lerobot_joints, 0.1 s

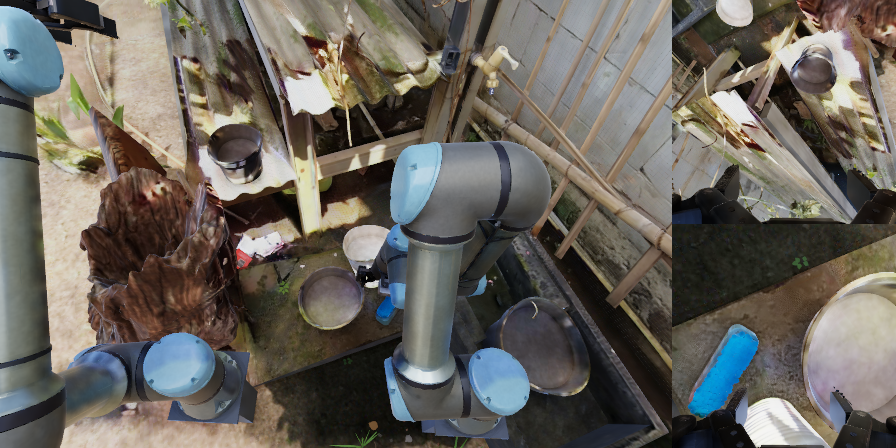R joints 95 -59 146 -180 -81 8, 331 -100 184, 2 17 -99, 4 99 17, 70. L joints 97 -116 82 -99 -112 3, 374 386 956, 67 -29 -68, 16 96 -24, 88. Camera -163 -15 1269, 55 4 -83, 5 -100 -1
{"right_j1.pos": 94.9, "right_j2.pos": -58.9, "right_j3.pos": 146.0, "right_j4.pos": -179.8, "right_j5.pos": -81.2, "right_j6.pos": 8.0, "right_grip.pos": 80, "left_j1.pos": 96.8, "left_j2.pos": -116.1, "left_j3.pos": 81.8, "left_j4.pos": -99.0, "left_j5.pos": -111.8, "left_j6.pos": 2.8, "left_grip.pos": 100}

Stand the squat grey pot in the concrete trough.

{"right_j1.pos": 95.9, "right_j2.pos": -59.6, "right_j3.pos": 145.4, "right_j4.pos": -178.1, "right_j5.pos": -80.0, "right_j6.pos": 5.0, "right_grip.pos": 80, "left_j1.pos": 96.8, "left_j2.pos": -116.1, "left_j3.pos": 81.8, "left_j4.pos": -99.0, "left_j5.pos": -111.8, "left_j6.pos": 2.8, "left_grip.pos": 100}
